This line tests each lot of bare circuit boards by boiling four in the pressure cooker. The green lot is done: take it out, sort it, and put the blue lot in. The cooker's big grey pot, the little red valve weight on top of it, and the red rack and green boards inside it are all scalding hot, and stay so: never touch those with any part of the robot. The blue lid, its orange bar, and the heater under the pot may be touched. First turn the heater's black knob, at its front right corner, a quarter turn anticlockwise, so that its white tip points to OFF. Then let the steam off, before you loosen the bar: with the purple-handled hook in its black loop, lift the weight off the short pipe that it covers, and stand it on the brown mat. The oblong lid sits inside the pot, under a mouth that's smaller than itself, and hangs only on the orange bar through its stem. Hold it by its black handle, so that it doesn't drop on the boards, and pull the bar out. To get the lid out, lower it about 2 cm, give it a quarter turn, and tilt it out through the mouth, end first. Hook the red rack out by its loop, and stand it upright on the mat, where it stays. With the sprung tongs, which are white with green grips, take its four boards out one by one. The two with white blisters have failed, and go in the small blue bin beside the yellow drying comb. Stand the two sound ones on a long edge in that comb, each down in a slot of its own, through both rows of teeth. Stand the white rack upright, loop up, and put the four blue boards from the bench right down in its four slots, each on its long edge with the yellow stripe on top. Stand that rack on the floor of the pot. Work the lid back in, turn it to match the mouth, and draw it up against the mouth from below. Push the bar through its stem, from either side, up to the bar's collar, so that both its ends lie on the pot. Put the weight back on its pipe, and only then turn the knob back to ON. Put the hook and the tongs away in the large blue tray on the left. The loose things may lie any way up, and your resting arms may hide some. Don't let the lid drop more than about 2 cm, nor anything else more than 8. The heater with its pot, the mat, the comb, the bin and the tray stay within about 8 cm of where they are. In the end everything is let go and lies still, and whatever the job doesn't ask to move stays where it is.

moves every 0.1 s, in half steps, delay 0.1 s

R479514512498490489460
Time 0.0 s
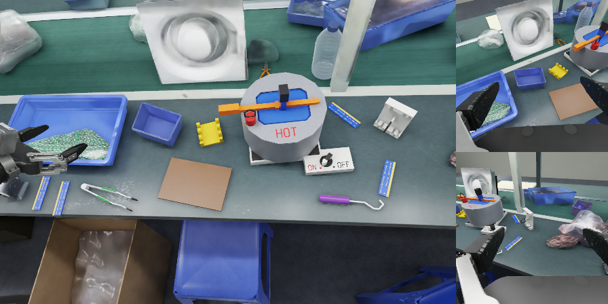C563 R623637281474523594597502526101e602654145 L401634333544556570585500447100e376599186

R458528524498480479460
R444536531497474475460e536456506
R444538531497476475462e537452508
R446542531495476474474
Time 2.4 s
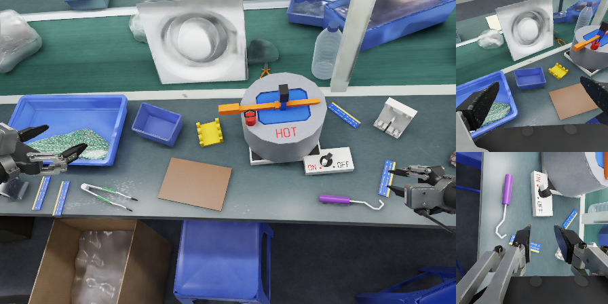C563 R565675317459575552499443582034e644623208 L401634333544556570585500447100e376599186

R457534538495474474500
R461532541495472476500
R462530543496470479500
R468530546496470479500
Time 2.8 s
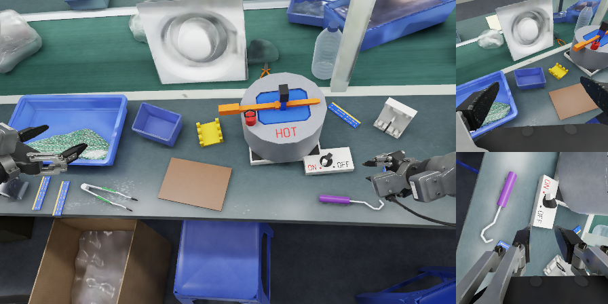C563 R557680325464583542472448580034e642617232 L401634333544556570585500447100e376599186

R468530544494470478500
R484518527497484487500
R486516526497486487500
R482520525497482485500
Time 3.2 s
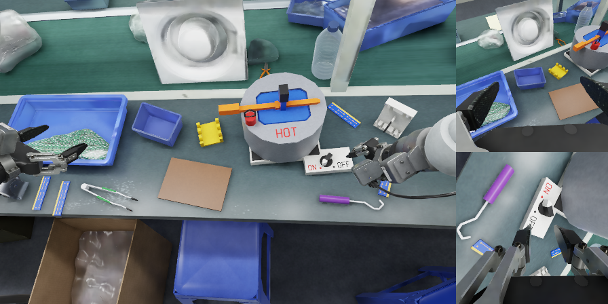C563 R552684332468588534452454575034e636613249 L401634333544556570585500447100e376599186

R478518528497480487500
R492512517497490493500
R495510515499494494500
R491512514500492492500
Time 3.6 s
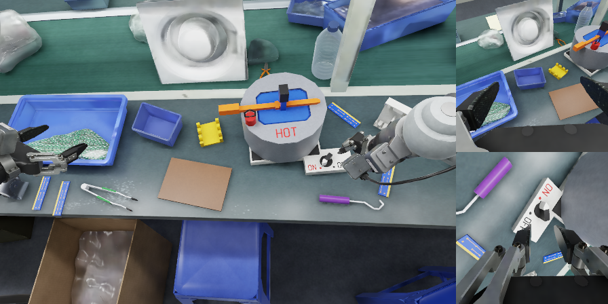C563 R549686336471591529442459570034e632611257 L401634333544556570585500447100e376599186

R487512512497490493500
R494510511497492495500
R498508510499494496500
R496508507499494496500
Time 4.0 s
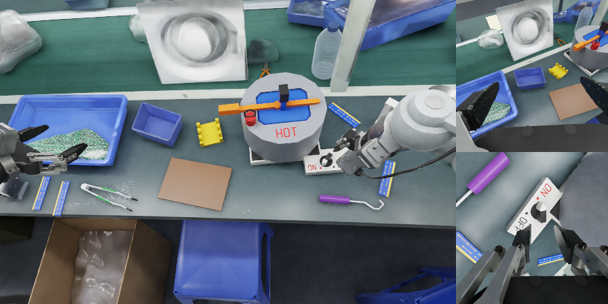C563 R547688339473592527436462566034e628610262 L401634333544556570585500447100e376599186

R494508507499494496500
R494508509499496496500
R497508505499496496500
R500506502
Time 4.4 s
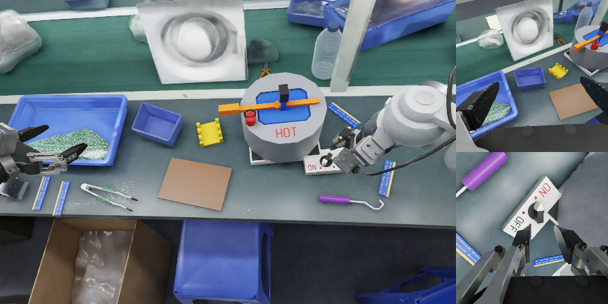C563 R545689341475593526432464564034e626610265 L401634333544556570585500447100e376599186

R500504500
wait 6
R495520503498500500491
R489538506498500500491
R486548507500500500493
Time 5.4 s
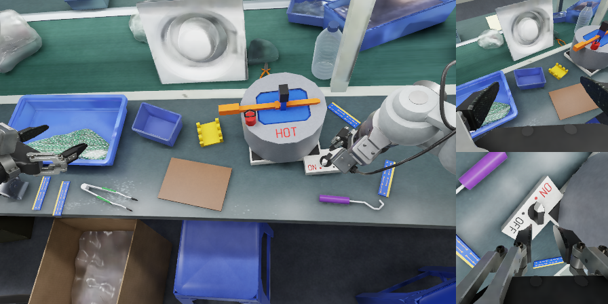C563 R545692342476594525431465564029e625610267 L401634333544556570585500447100e376599186

R486546507
R490542508
R492538509
R496524509
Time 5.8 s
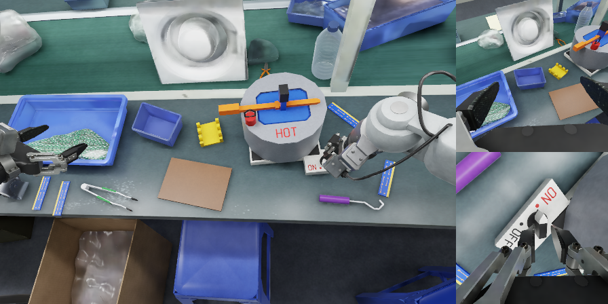C563 R542700343476594525431465563025e623613270 L401634333544556570585500447100e376599186

R497514505
R499504504500500500475
R500502502500500500475
R497498503500500500483
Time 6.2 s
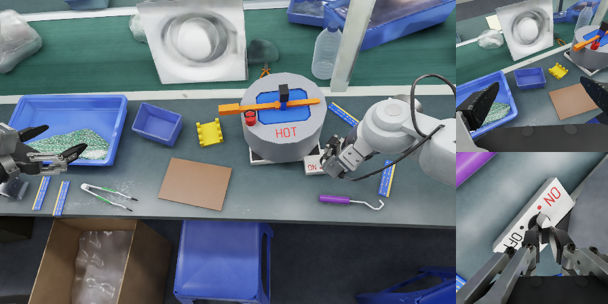C563 R542703344476594525431466564017e622614271 L401634333544556570585500447100e376599186

R497498503500500500483
R497498503502500500483
R497498503508470491490
R497498503514438483490
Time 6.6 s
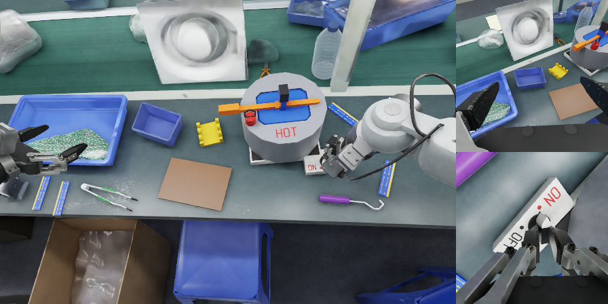C563 R542703344476594524428466560017e622614271 L401634333544556570585500447100e376599186

R497500503517426479490
R497498503517426479490
R497498503517426479490
R498498502517428479490
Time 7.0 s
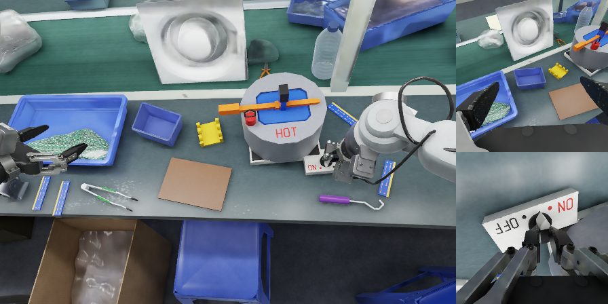C563 R543703345478595523404476510016e620611272 L401634333544556570585500447100e376599186

R498498502517428479490
R498498502515426479490
R500498500515428479490e464398507
R500498500517428477490
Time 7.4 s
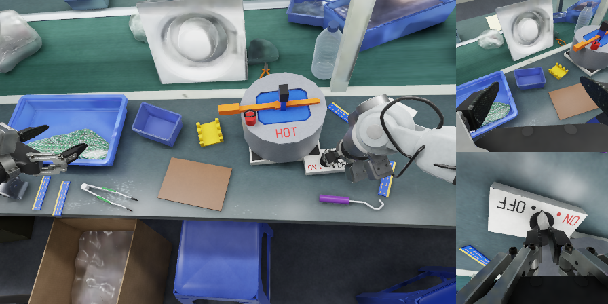C563 R542703347481595523411492456013e619606273 L401634333544556570585500447100e376599186

R502496500517426477490
R502496498515426477490e469440502
R502498498509458486514e477458501
R502498500503490495506
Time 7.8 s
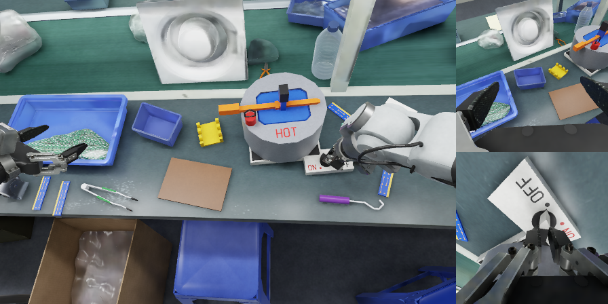C563 R541702348483596524443511418015e612592273 L401634333544556570585500447100e376599186

hold
hold
hold
hold
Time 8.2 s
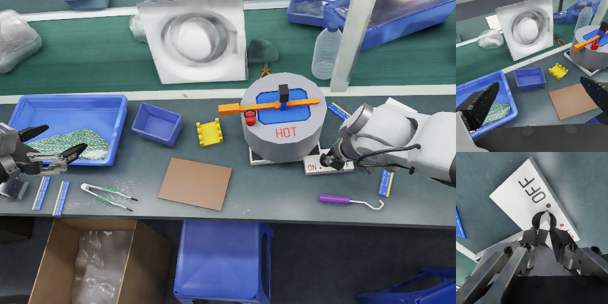C563 R541702348484596524445512417020e611590274 L401634333544556570585500447100e376599186

R509454488500500500506
R518412475500500500506
R511430486e507446459
R503476495e495472485
R501504494
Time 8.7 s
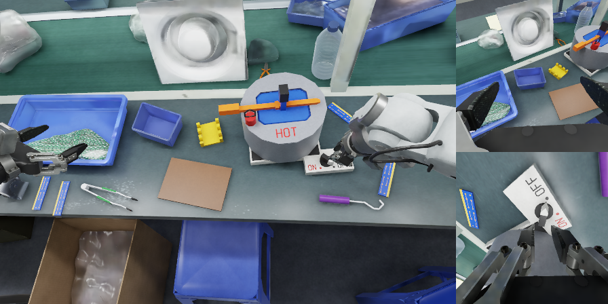C563 R544691345484596525445512418025e613583267 L401634333544556570585500447100e376599186

hold
hold
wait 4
R513498507503516503534
R526496514505532503534
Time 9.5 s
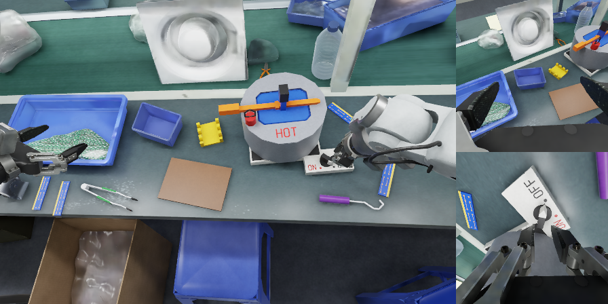C563 R544691345484595525443512419030e612582267 L401634333544556570585500447100e376599186

R534494515503536505524e492476490
R530494515503536505507e479462491
R540490523506538501500
R537494518506538501500
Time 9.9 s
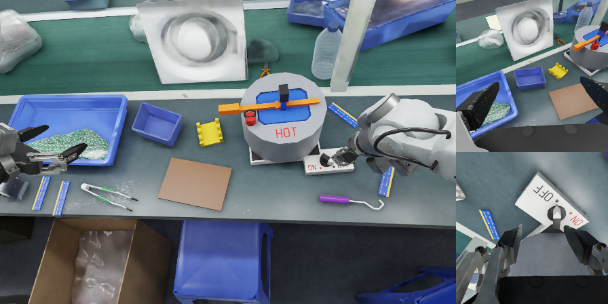C563 R550690348488594532423511437059e611578265 L401634333544556570585500447100e376599186

R535494518505538503500e476468497
R533494517505536503500e470462498
R539492521506536501500
R537494518505538503500
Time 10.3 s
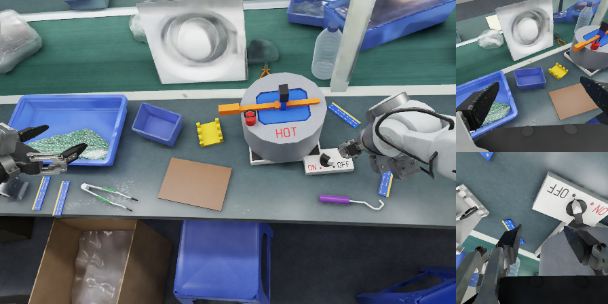C563 R556689350494593537410511458059e608574265 L401634333544556570585500447100e376599186

R537492520505538503500
R536490522505538503500
R534490522505538503500e486494507
R534492522505538503500e486496509
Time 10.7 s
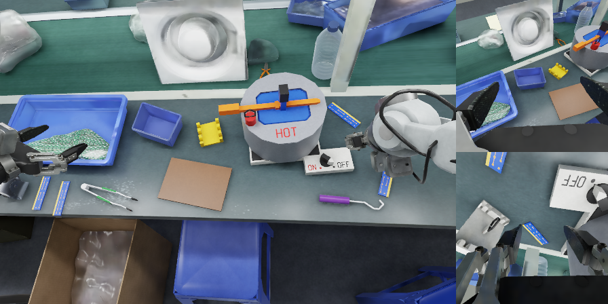C563 R563688353503591540401508488059e607573265 L401634333544556570585500447100e376599186

R536492522505538503500
R536492522505538503500
R535494520505538503500
R530494521505538503500
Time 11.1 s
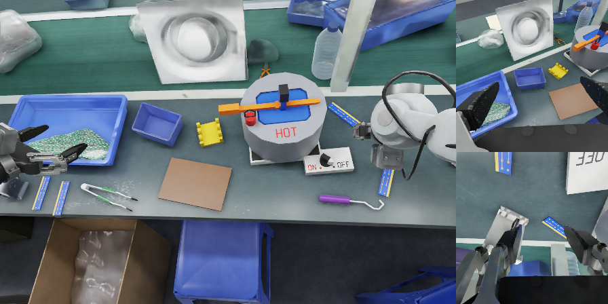C563 R570686355512590542402506516059e604572267 L401634333544556570585500447100e376599186

R530492521505538505500
R530492523505538505500
R530492521505534503500
R523494517503528503500
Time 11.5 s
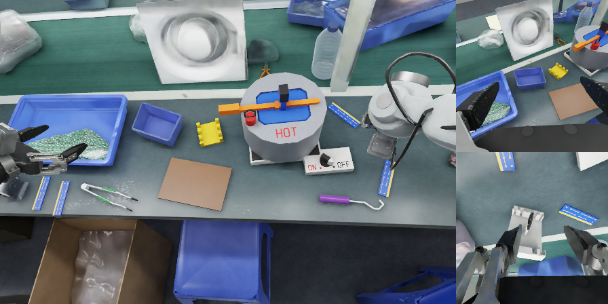C563 R576685358521589540410502543059e603573269 L401634333544556570585500447100e376599186

R519496514502524502500
R510496512502514502500
R508498510502510500500e505512505
R511498506502512500500
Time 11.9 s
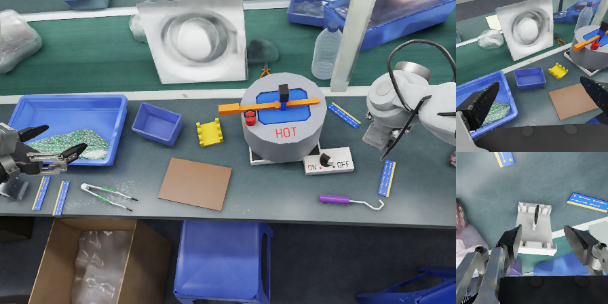C563 R578684360525589538416500555059e601574271 L401634333544556570585500447100e376599186

R511500506502512502500
R510498508502512502500
R510498508502512502500
R510498508502512502500
